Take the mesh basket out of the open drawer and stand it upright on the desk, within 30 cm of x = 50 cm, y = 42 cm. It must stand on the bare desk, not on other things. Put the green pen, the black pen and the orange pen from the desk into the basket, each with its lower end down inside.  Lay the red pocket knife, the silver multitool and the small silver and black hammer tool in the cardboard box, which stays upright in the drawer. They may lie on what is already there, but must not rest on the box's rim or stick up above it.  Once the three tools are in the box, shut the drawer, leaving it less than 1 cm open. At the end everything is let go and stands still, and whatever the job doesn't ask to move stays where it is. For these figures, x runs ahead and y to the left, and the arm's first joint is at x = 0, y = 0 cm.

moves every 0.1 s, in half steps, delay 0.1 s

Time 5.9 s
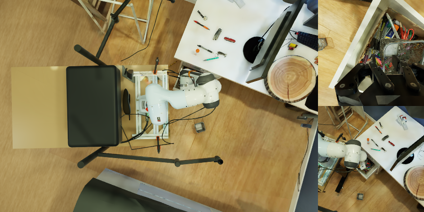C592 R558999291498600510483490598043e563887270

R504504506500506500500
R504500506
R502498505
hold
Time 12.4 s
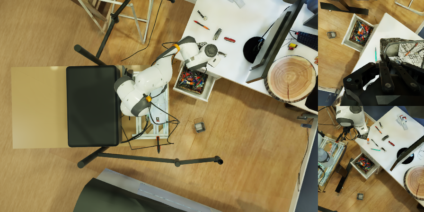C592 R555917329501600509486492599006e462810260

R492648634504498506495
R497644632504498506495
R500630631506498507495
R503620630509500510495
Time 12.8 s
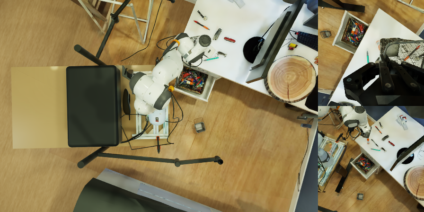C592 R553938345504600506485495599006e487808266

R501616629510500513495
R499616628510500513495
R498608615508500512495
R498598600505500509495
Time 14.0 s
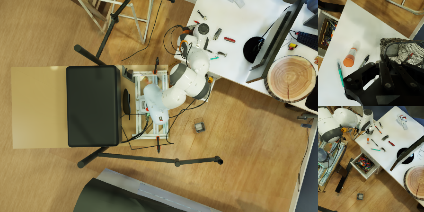C592 R551964370498599510486489598006e528824278

R508498506
R508498506
R508498506
R510498507
R508498506
R505498504
R504500502
hold
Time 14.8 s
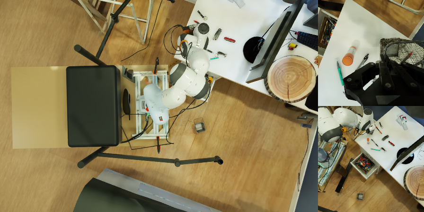C592 R552964370499599510486489598006e527824278

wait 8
R500514500
R500528500
R499538502
R498544504
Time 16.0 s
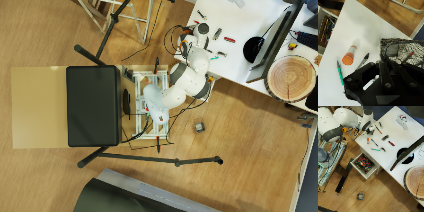C592 R552967370499600510485490598006e528826279

R498536504
R500528504
R500514504502502501525
R502506505502502501525
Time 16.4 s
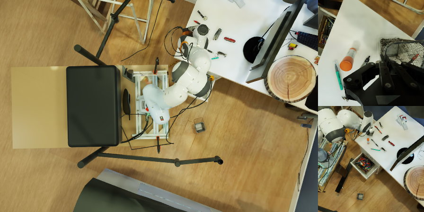C592 R552972370498600510485490598006e530828281

R500500504500502500524
R499500502500502500515
R497500501500500500506
hold
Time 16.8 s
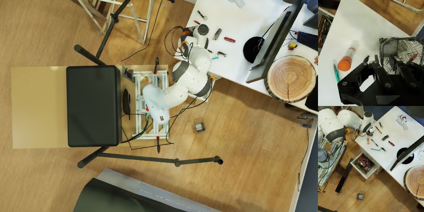C592 R553972370499599510485489598031e531828281

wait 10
R499484497
R501466498
R504436495499502502500
R508408492498504504500
R524412475498512510500
R539426460495518515500
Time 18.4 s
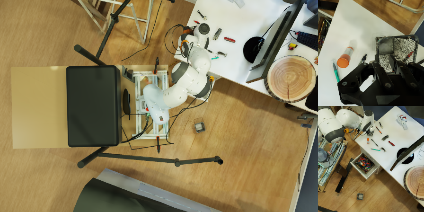C592 R554964372497599512489487599031e530826278

R565462441493532527500
R584492432494542539500
R600512430495550548505
R606524437498554554505
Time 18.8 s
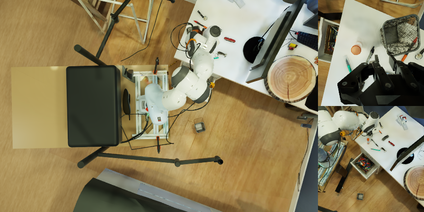C592 R566961362487599510512491599031e532826272

R598532449501550553506
R588536462503548549500
R563552479504536541500
R540562493505526533500
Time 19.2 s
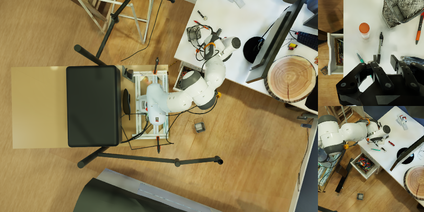C592 R581966352472595514537497593037e541832267

R516566509505514524500
R499562517505506518500
R494546519503502512500
R496530520503500508500
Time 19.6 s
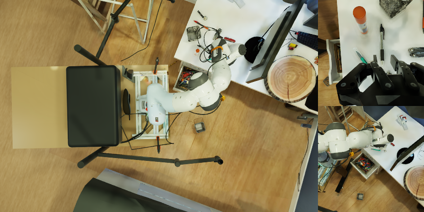C592 R585978350464592518546501589037e550842266

R499512517
R503500514
R503494512
R504492511
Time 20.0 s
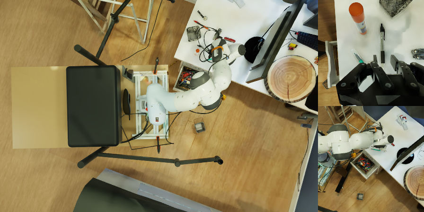C592 R584981351463591518546501589037e551845267

R502492510
R500492509
R500494509
R500494509
R500494509
R500494509
R500494509
R499494508
R498494506
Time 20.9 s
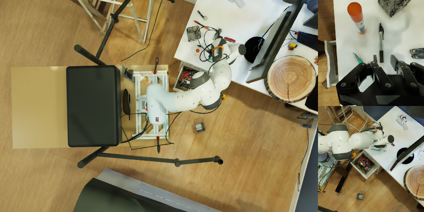C592 R585980352463591518546501589037e551845267

R497496503
R497496501
R496498498
hold
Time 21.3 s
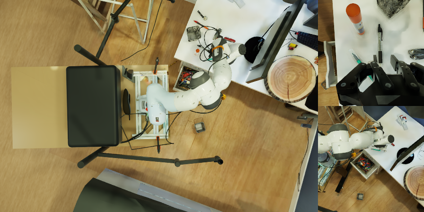C592 R585980352463591519546500589037e551845268

R496498498
R496498498
R496496498
R496498498
hold
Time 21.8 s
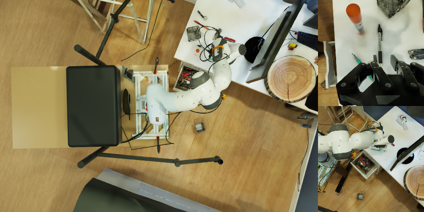C592 R585980352463591519546500589037e551845268

hold
R498510499
R495520502
R497542503
R498560506500502500500
R501564507
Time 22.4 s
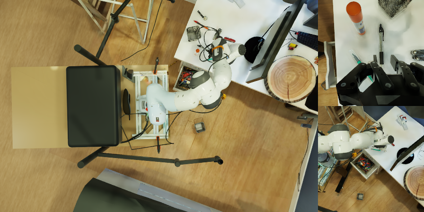C592 R583984352461591518545502589037e552847269

R505564509
R509550508
R511538509
R512522507
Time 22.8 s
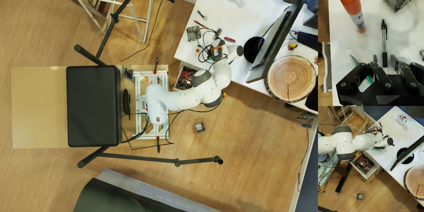C592 R583992352460590518546502589037e554852271

R512512507
R510506507
R511504505
R509504504
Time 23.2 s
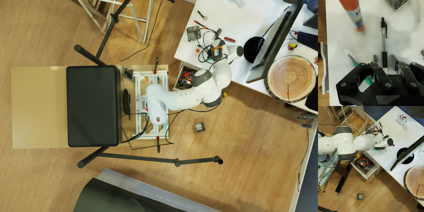C592 R583993352460590519546502589037e555853271

R509504504
R509504504
R509504504
R507504503
R507506503
R506506502
R504506502
R504504500
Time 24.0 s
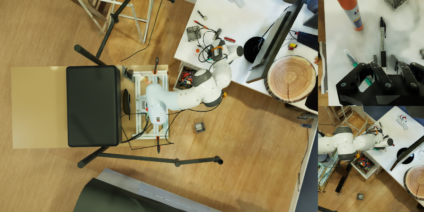C592 R584993353461590519546501589037e555853271

R504504500
R504504500
R504504500
R504504500
R503504499
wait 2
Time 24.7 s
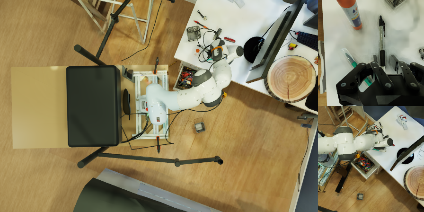C592 R584993353462591519546500589037e555854271

hold
hold
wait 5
R499500497500500500463
R499500497500500500463
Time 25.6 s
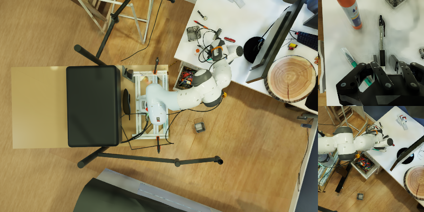C592 R584993353463591519546500589035e555854271

R497500497500500500466
R494502493499500502475
R493496491499500502484
R492496492499500502490
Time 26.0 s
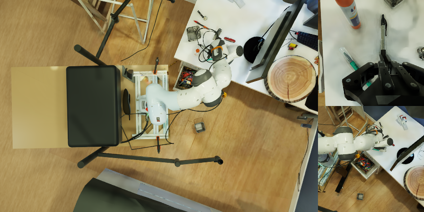C592 R585993354463591520546499589010e555854271

R492496492499500502490
R492496492499500502490
R492496492
R492496492
R492496492
R492496492
R492478492
R492460492
R498420488495500496490
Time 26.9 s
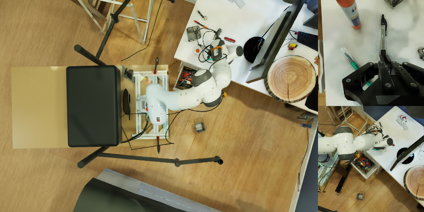C592 R584993353463591520546500589010e554853271

R506382485493500491490
R518342469486498472490
R526316450475496457490
R529302432468496443490
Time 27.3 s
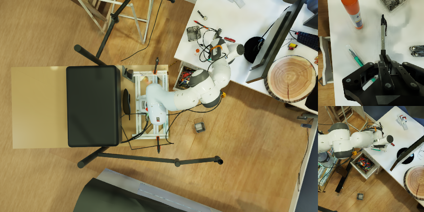C592 R589978351472595516544498590010e546840270

R530300421463496434490
R519312430465496430490
R511326444467496429490
R482360481474496434490
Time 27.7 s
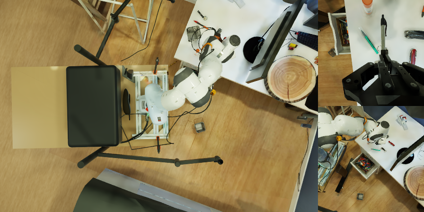C592 R594954342500600500540500592010e528822270

R460388513478496440490
R423426558484496447490
R401450588486494452490
R386466608487494455490
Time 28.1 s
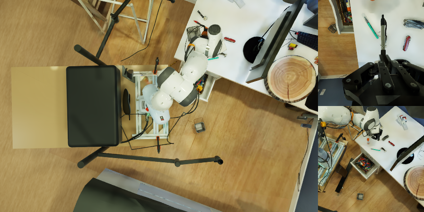C592 R585939347533594488535500594010e510813272

R381472619486494457490
R390472618488496458490
R403474617491498461490
R427480608492498468490
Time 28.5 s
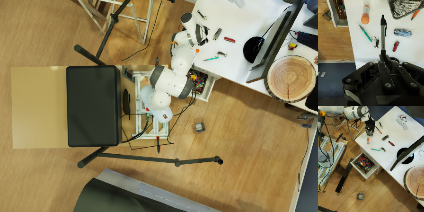C592 R564935361552584483529501596010e504813277

R446486599494500473490
R469492581497502481490
R482496566497504486490
R496496549500504491490
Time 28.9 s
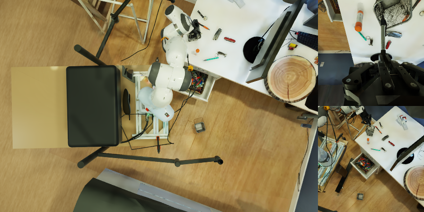C592 R556934370561577482527501596010e503815283

R503496538501504494490
R506494531
R506492527
R504490526
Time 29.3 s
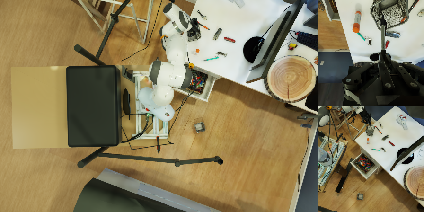C592 R555935372562576481527501596010e504817286

R504490526
R504490526
R504490526
R501494522
R499498517
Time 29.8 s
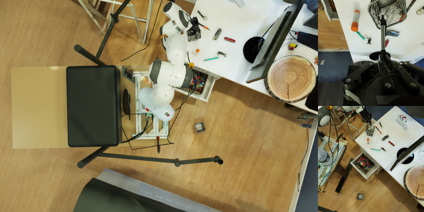C592 R556934373563576481528500596010e504817286

R500502511
R500502504
hold
hold
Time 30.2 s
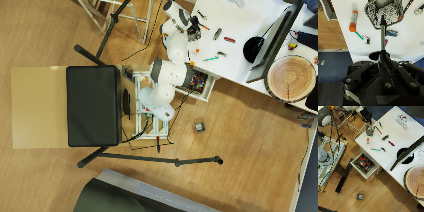C592 R556934375563575481529500596010e505818288

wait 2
R498514499
R498532499
R497566497
R497594497
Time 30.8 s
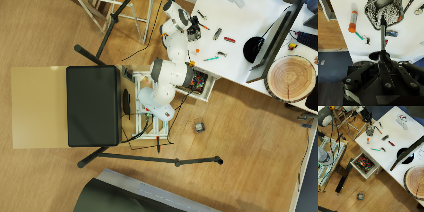C592 R556936375563575481529500596010e506819289

R497612497
R499620497
R499608502
R499592506504498506490
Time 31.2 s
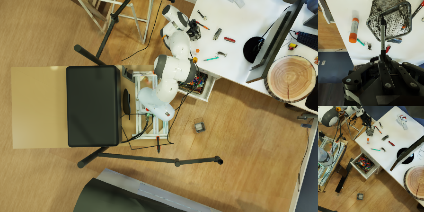C592 R555950373564574479530501595010e510824295

R502574512505498504490
R502560512505498504490
R502546512505498504490
R500538511505498504490
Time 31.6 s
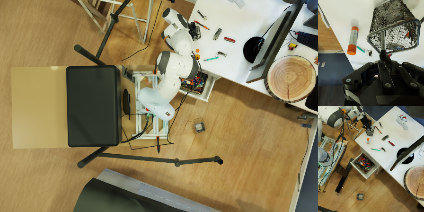C592 R555961373564574479530501595010e513830299

R500526509505498504516
R500516509505498504516
R500510509505498504516
R500508509505498504508
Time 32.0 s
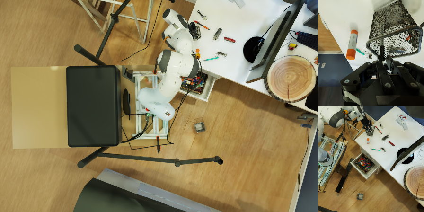C592 R555964373564574479530501595026e514832301

R501508507505498504500
R500508504505498504500
R500508504505498504500
R500508504505496504500
R500508504505496504500
R500508504505496504500
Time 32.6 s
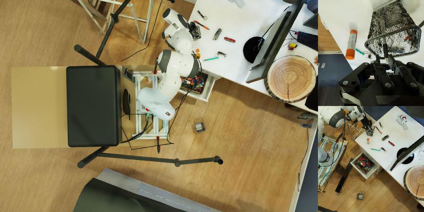C592 R556964374564574479530501595026e514832301

R498508504505498504500
R498508504
R498506499
R498506499
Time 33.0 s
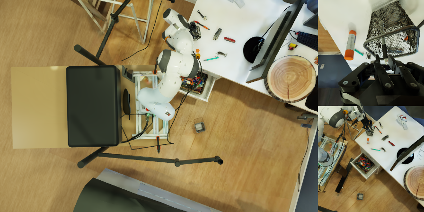C592 R556964374564574480530500595026e514832301

R498506499
R498506499
R498506499
R496504500
R496504498
R497502497
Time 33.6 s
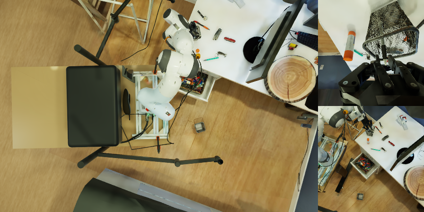C592 R556965375563575481529500596026e514832301

R497502497
R498500495
R496500494
R496500494
R496482494
R496464494
R500436500501500507500
R505410504504502515500
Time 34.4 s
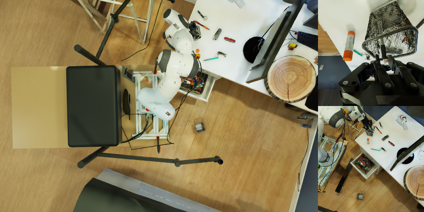C592 R556963375563575481530499596026e514830300

R511412509508504527500
R518422514511506535500
R522444514510506537500
R520466513510504537500
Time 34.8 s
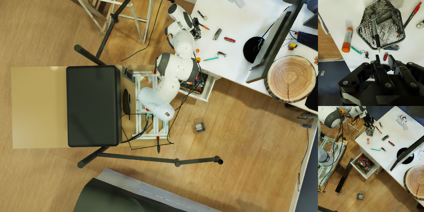C592 R559953378553583483534498594026e514826295

R521482522513506545500
R521488531518506554500
R531494544524510565500
R539502556528510571500
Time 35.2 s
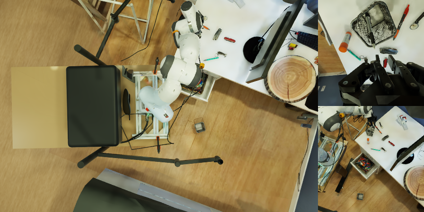C592 R563950381532594489539498592026e520826290

R542520564531512574505
R541536570534510573505
R533546569534510567506
R527550568532508562500
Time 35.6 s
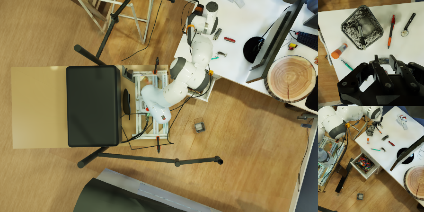C592 R571953387499600501547500588032e532833287

R518544560527506549500
R509532554524504541500
R506534551523504538500
R507538549522504540500
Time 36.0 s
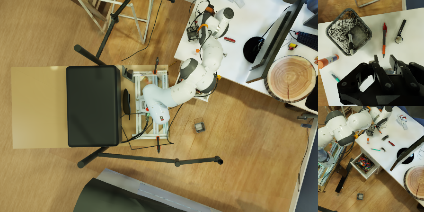C592 R575961392482598511550500586033e542844287

R509554541519504537505
R507568534517502531505
R502570525511500524500
R496564520510498517500
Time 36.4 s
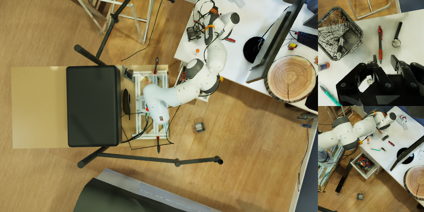C592 R577971396470594519553500585038e548855288

R496542520508498512500
R497526518508498508500
R500506520507498505500
R501494518506498502500
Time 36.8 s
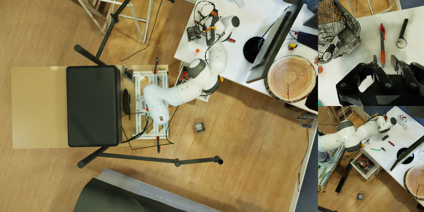C592 R576980396465592520553502585038e551863289

R502488516506498502500
R503486514
R502488512
R502488510
